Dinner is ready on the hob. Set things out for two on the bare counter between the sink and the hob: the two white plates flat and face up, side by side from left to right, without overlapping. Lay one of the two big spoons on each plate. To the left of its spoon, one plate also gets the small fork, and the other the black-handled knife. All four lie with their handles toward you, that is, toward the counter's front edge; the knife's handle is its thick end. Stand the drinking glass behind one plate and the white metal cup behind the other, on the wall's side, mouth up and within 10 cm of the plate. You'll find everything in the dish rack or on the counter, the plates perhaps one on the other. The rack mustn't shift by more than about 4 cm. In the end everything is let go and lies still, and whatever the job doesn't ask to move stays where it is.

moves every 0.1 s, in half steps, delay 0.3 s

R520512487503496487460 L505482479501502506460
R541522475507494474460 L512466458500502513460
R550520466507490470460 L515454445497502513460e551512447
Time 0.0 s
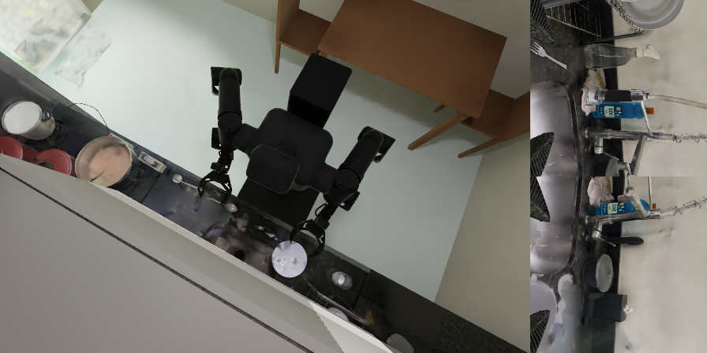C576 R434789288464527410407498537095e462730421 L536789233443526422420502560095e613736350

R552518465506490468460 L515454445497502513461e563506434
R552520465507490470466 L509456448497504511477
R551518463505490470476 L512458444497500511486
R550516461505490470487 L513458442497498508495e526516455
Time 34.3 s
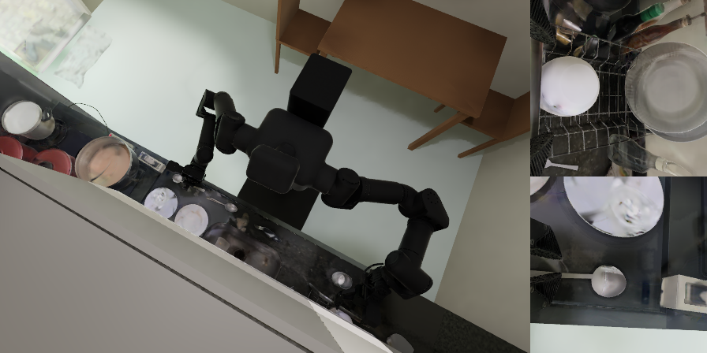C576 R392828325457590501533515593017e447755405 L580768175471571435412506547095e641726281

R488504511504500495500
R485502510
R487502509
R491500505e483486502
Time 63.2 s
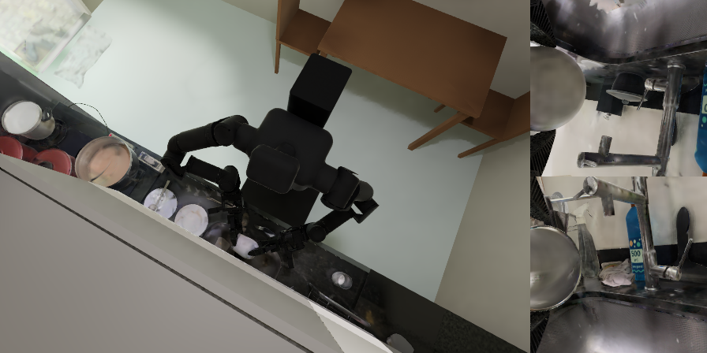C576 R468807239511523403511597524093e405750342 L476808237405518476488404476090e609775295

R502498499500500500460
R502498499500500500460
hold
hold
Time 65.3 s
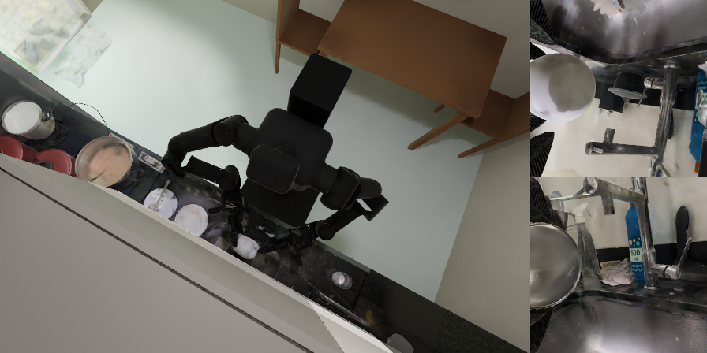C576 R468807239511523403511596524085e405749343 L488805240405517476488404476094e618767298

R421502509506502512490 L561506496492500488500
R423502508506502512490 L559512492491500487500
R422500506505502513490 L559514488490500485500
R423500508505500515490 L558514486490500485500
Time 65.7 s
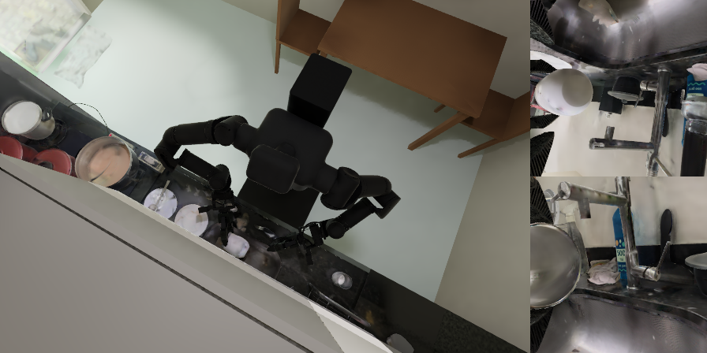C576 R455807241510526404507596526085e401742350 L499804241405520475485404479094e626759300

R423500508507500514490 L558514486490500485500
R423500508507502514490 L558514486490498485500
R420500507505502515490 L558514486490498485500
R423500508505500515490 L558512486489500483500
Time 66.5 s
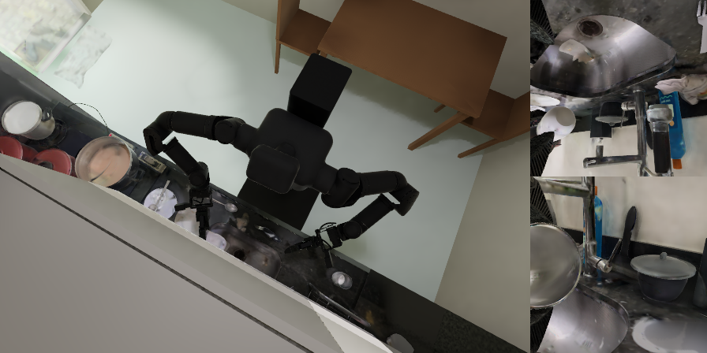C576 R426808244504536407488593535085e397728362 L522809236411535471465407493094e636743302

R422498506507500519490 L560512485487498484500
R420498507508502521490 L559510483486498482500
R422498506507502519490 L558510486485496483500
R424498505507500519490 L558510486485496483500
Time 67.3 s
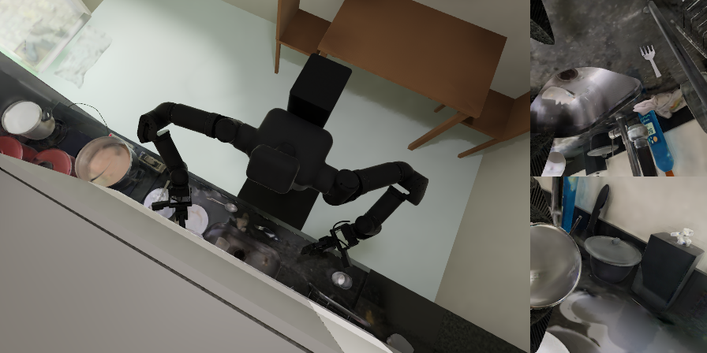C576 R398810248496547412466582546085e397721368 L545814231422549461444418510094e639733311

R422500506510500524490 L560508485482496482500
R422498506510500524490 L561508487482496482500
R425498507512500523490 L561510483481498480500
R425498507513500525490 L561512483481498480500
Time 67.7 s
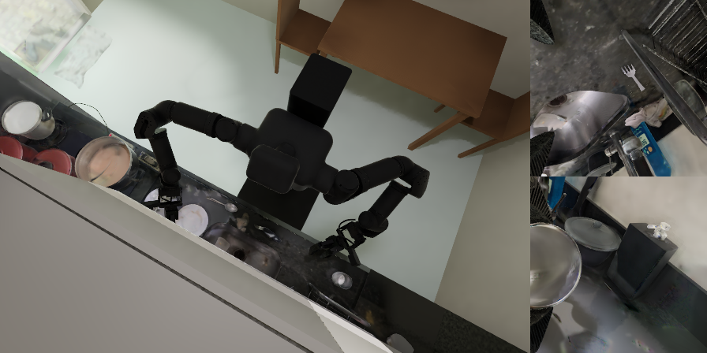C576 R384810250489552416453572551085e397719369 L557816228429552453434428520094e638729316

R424496505512500528490 L560510481480500479500
R426496504513500529490 L560512481480500479500
R426496504514500531490 L559510479481502480500
R426496504514500531490 L557512480481502480500
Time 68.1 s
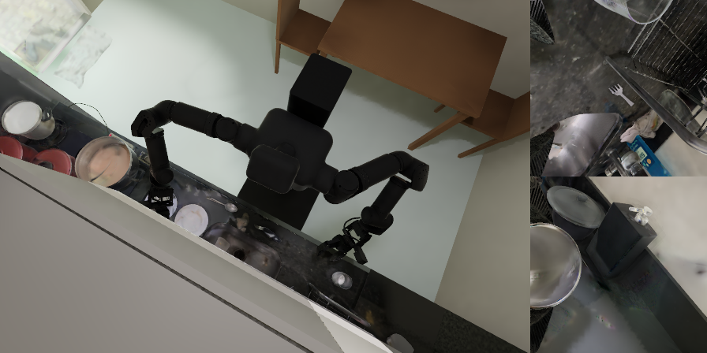C576 R369811252480557421440557556085e397718368 L568818225436555445424442529094e637728321

R427498506515498530490 L558512477480504479500
R429498507516498532490 L555512476480504479500
R429498507515500533490 L555512472480504479500
R436502506514500531490 L551512472481506480500
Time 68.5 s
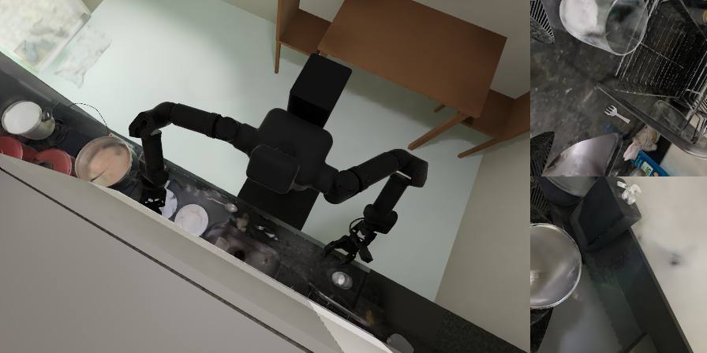C576 R354811254468560427429536561085e396719366 L580820221443556439418459539094e637728323

R461502502509500518490 L531508482489504488500
R469508500507500514490 L527508482489504488500
R465512502508500516490 L531506477486506487500
R466514504508500516490 L534508478488504486500
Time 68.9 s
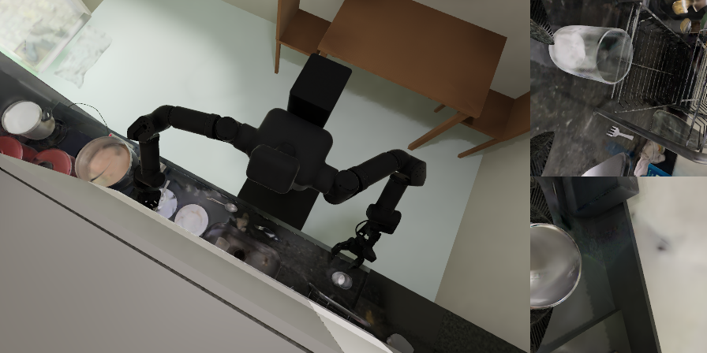C576 R341811255455559433423513562085e395719362 L590822217449555434415476547094e636729323

R481508503505500509490 L518504486494502492500
R492512502 L514502488493502495500e496514500
R494514501 L516504487492502493500e496514500
R496516502501500502490 L518504486495500494500
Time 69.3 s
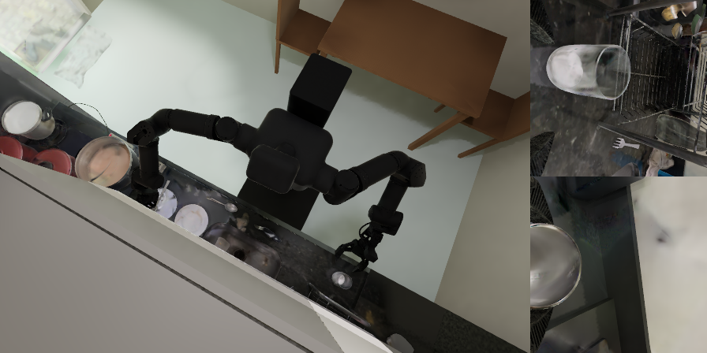C576 R336813256450558435422502562085e395721359 L595824213451555432415488551094e636731322

R496514500 L514502488495502494500
R496514500 L514502488495502494500
R497512499 L514502488495502494500
R498512501501502502490 L512502489493502495500
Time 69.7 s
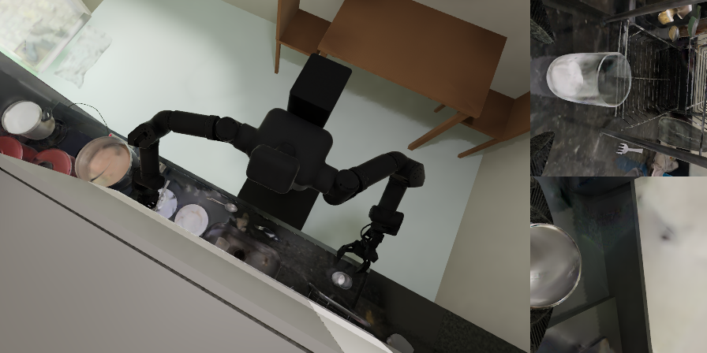C576 R335815256449557436422501562085e395722358 L598825212453554431415494553094e636733322

R498508501 L507500492
R498504501 L503500496
hold
hold
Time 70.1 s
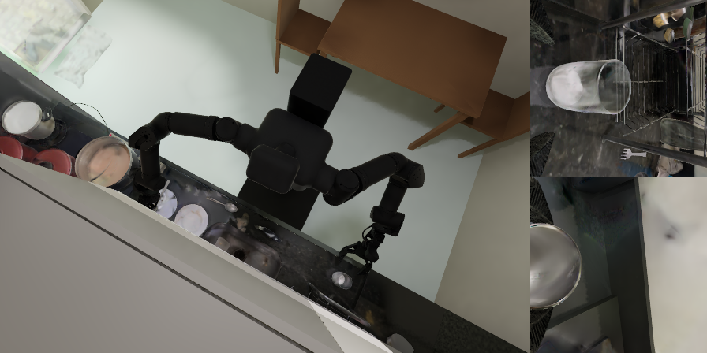C576 R334818256449557436422500562085e395723356 L600825210454554429416499555094e636734321

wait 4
R500502500500500500514
R500502500500500500511
R500502500500500500510
R500500500500500500506
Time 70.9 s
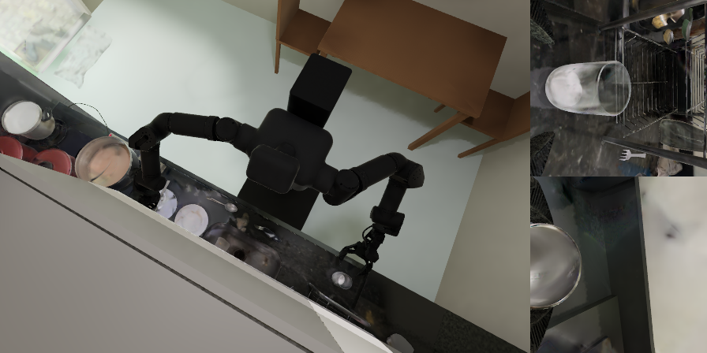C576 R334818256448557436422500563085e395723356 L601825210454553429416500554094e635734321

hold
hold
hold
hold
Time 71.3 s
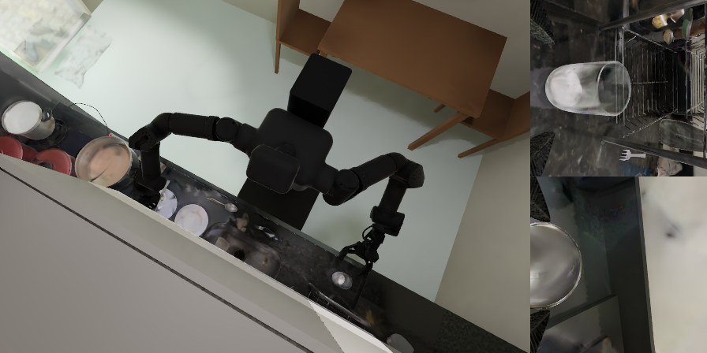C576 R334818256448557436422500563095e395723356 L601825210454553429416500554094e635734321

R514484520
R530468536
R531458547
R533456546
R536460544500496500500
R541466542500490500500
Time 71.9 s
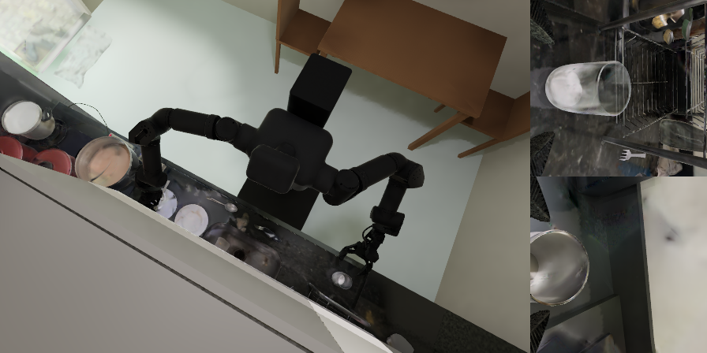C576 R338815260449557436422499562095e396721362 L601825210454553429416500554094e635734321

R549480535503482501500
R557494529505476502500
R562504525508470503500
R563512522510466502500
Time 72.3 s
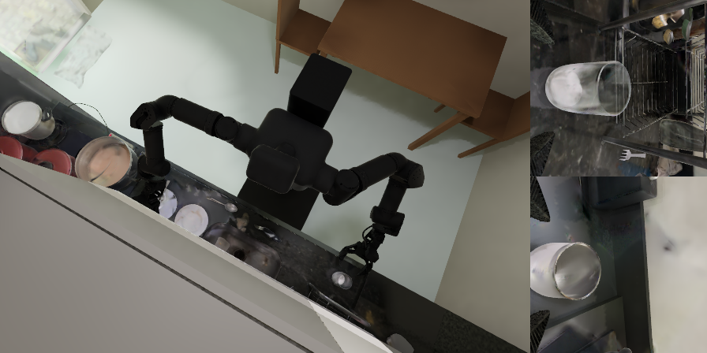C576 R347808269452558434418498558095e398716375 L601825210454553429416500554094e635734321

R563514522510466502500
R562512520508468503500
R563514522508468503500
R563516522510466502500
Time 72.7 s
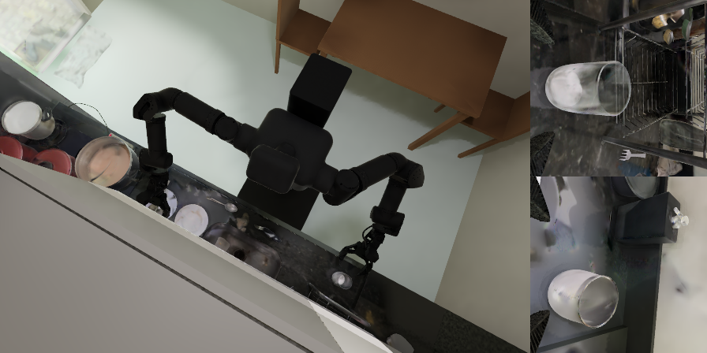C576 R360810273467562428407494537095e401713382 L601825210454553429416500554094e635734321

R563514522510466502500
R562512520508468503500
R564514519510468502500
R565516521510466502500
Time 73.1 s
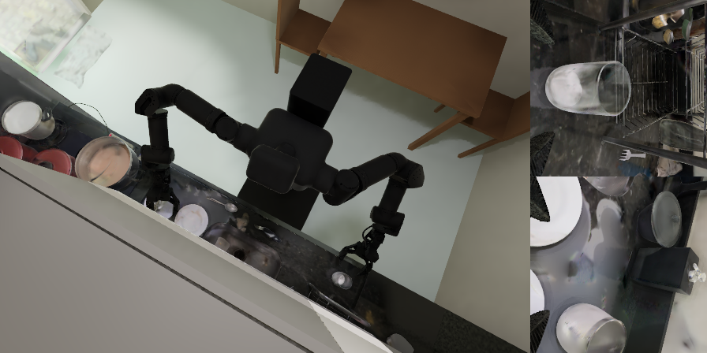C576 R374813277485566426401491512095e403712386 L601825210454553429416500554094e635734321

R563514517508466503500
R564516519510468502500
R565514518510466502500
R565512518508466503500
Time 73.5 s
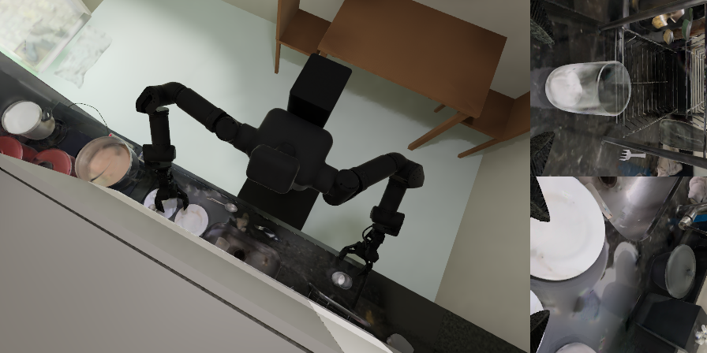C576 R387816281502571429402489487095e404711388 L601825210454553429416500554094e635734321

R564514519508466503500
R566516520510466502500
R567516517510466502500
R567514517510466502500
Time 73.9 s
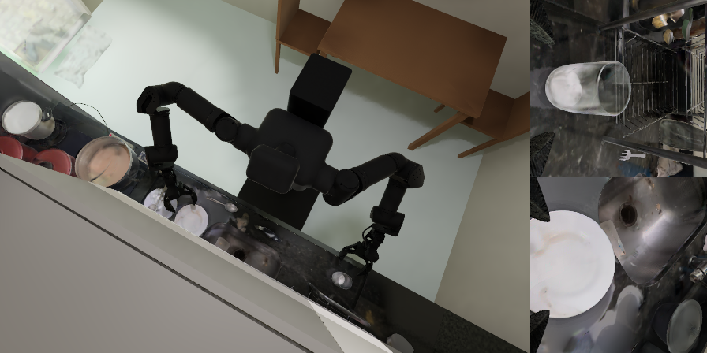C576 R401819285517576437408489462095e404711387 L601825210454553429416500554094e635734321

R567514517510464502500
R567512517510464502500
R566514516508466503500
R569514516508466503500
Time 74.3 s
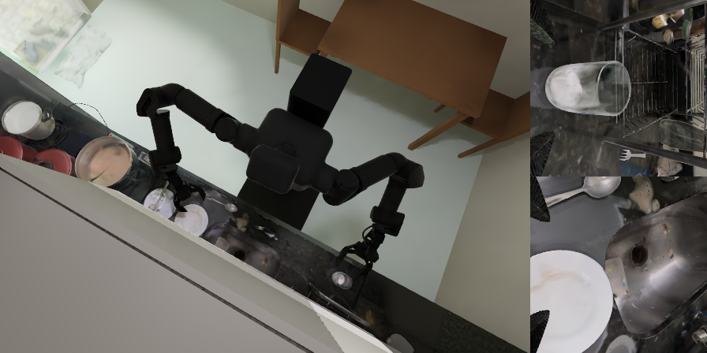C576 R414823290530580449421491440095e403711386 L601825210454553429416500554094e635734321

R565512516509468500500
R554510513507472501500
R540508509505478502500
R527504504502488499500
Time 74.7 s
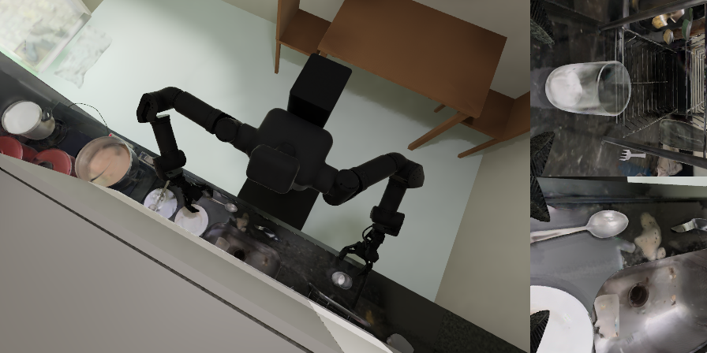C576 R427826294539584463438494422095e401713382 L601825210454553429416500554094e635734321

R521504503502490499500
R522504507503488501500
R522504507503488501500
R518504504503490501500
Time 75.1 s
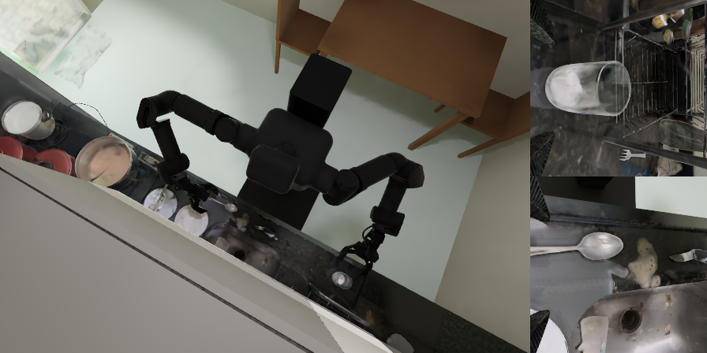C576 R434828295543585471449497414095e400715379 L601825210454553429416500554094e635734321

R516504505503492501500
R518502504502492499500
R516504505502492499500
R516504505503492501500
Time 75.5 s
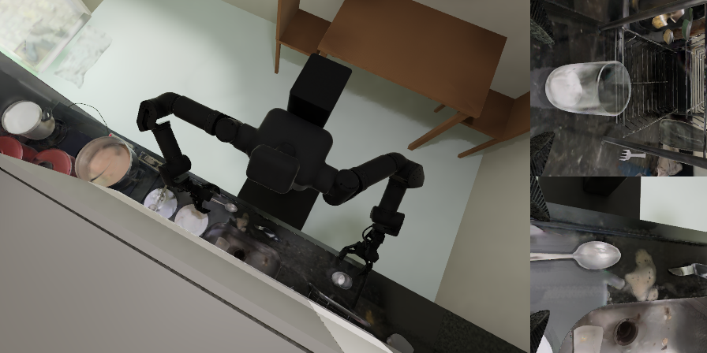C576 R438828296545586476455498411095e399716377 L601825210454553429416500554094e635734321

R511502503
R505500502
hold
hold
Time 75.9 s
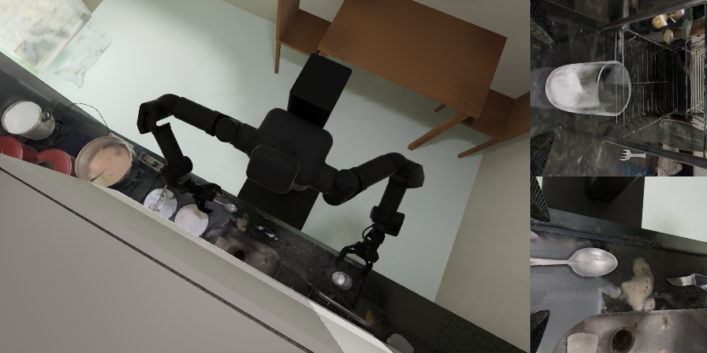C576 R441829297545587479460499409095e399716376 L601825210454553429416500554094e635734321

R503508501500500500460 L493510486
R505518502500500500460 L484520472
R505524502500500500460 L477524464
R505524502502500499460 L475524464
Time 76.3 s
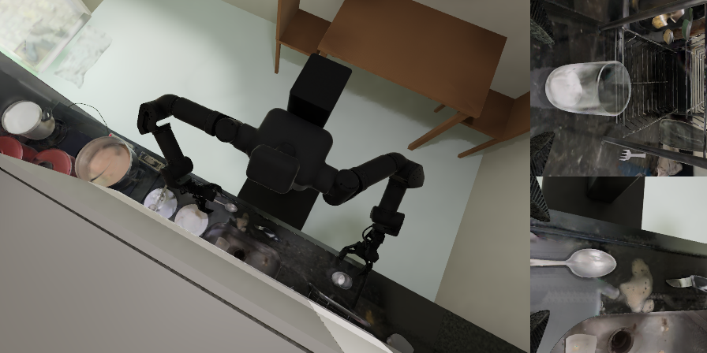C576 R441829297546587479460499408093e399717375 L600825209454553429416500554094e635735320

R505522502502500499468 L476522467
R505518502500500500478 L481518472
R504514503500500500488 L486514478
R503508501 L493508486
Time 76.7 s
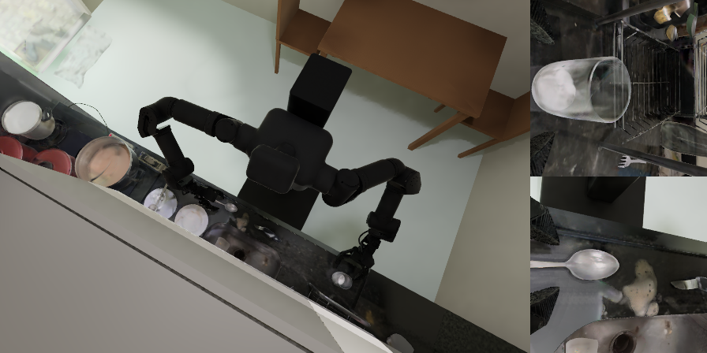C576 R442833298546587480460499408045e398718373 L596830203454553429416499554094e635740315

R502506499 L493508490
R502508499 L495510489
R500508500 L492510488
R501508502 L494508488
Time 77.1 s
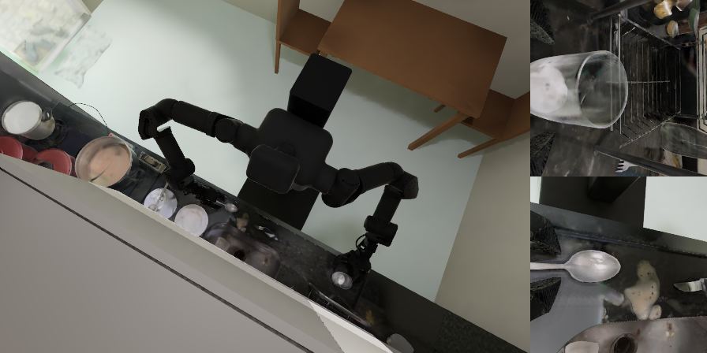C576 R443836298546587480460500408029e398719372 L594832199453553429416499554094e634743312

R502508499 L494508488
R503508501 L494508488
R502504499 L496506493
L499504498
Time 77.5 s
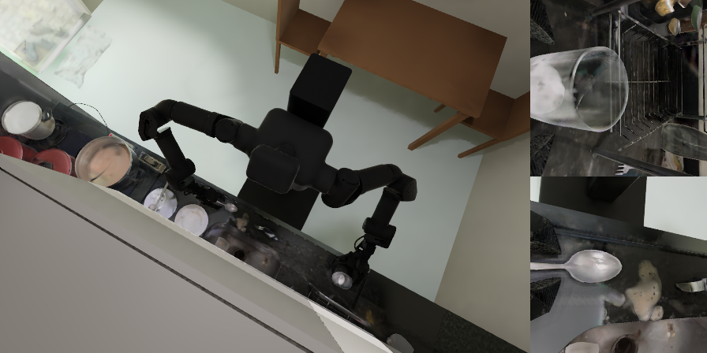C576 R443837298546587480460500408028e397720371 L592834197453553429416499554094e634745310

hold
hold
hold
hold
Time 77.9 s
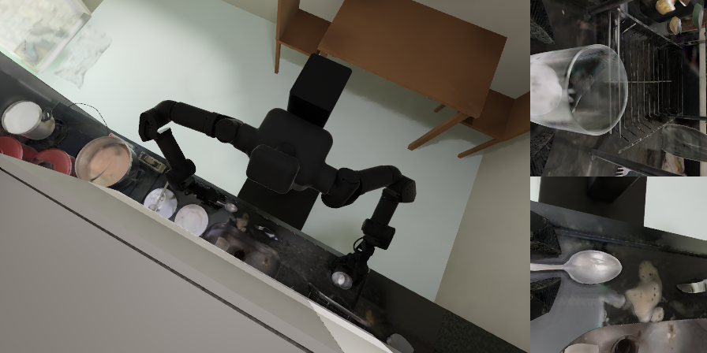C576 R443838298546587480460500408028e397720370 L592835196453553429416499554094e634746309

R500500500500500500472 L500500500502500499460
R500500500500500500472 L500500500502500499460
R500500500500500500480 L499498498500500500460
R498502501500500500494 L500500500500500500460
R498502501500500500494 L500500500500500500460
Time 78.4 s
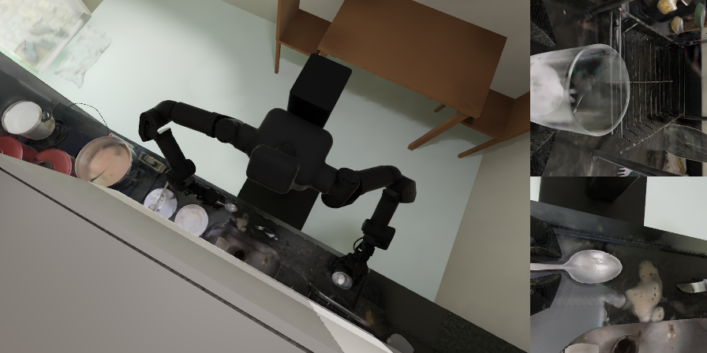C576 R443838298546587480460500408014e397720370 L592835196454554429416499554082e634746309

R498502501500500500494 L500500500500500500460
L500500500500500500460
R498482501 L503488505
R498462501 L505474511
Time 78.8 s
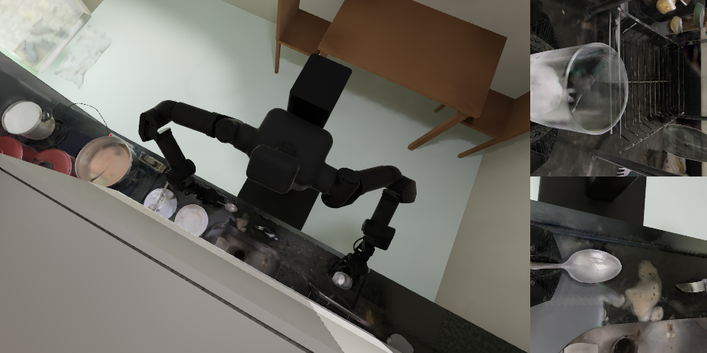C576 R443838298546586479460500408007e397720371 L592835196454553429416499555072e634746309

R500446496 L508466512
R499444494 L509468513
R499464494 L506480508
R499484494 L502492504
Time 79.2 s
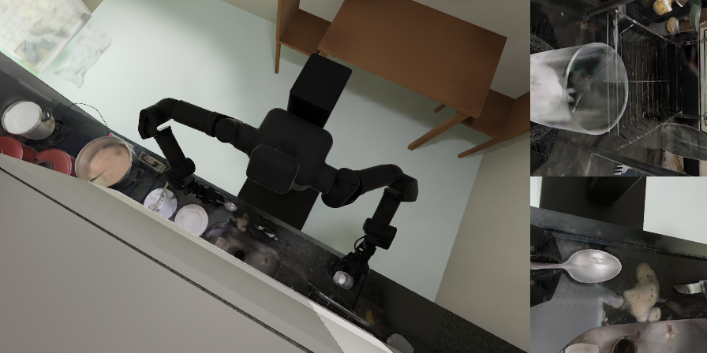C576 R443834299546587480460500408007e398719373 L592832197454554429416499555072e635744310

R503494496
R503496496
R501496497
R502496499
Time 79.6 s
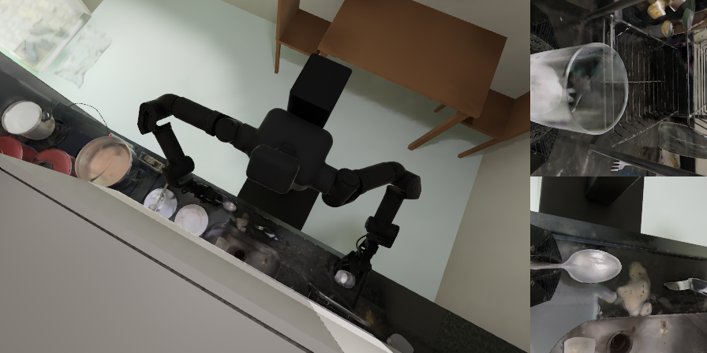C576 R443829298546587480460500408007e399716376 L593829199454554429416500555072e636741312

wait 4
R486498494500512500494 L473500509500506500490
R472498489500524500494 L446498518500510500490
R462498488501528502494 L431498524500512500490
R463498490503528501494 L431498524500512500490
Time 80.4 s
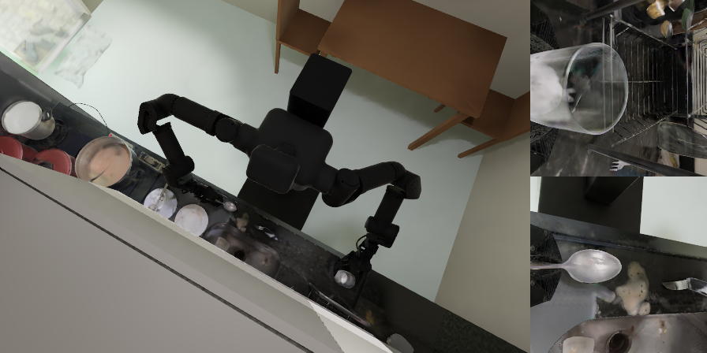C576 R443828298546586479458500409007e399716376 L593828199453553429416500555072e636741312

R464496487501528502494 L430498525500512500490
R462498488501530502494 L432498526500514500490
R465498489501530502494 L432498526501514502490
R462498488501528502494 L431498524500512500490
